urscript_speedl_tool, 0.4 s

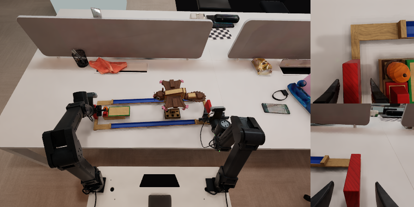R 349 855 502, -6 17 98, 100 0 6, 53. L -339 853 474, -3 88 47, 100 0 7, 43. Camera 915, 2 85 53, 100 -2 0

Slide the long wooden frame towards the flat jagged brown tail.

speedl(in_tool([-0.003, 0.001, 0.000, 0.00, -0.01, -0.01]), a=5) # right
rq_move(110) # right
speedl(in_tool([-0.005, 0.004, 0.000, -0.01, -0.01, 0.01]), a=5) # left
rq_move(146) # left
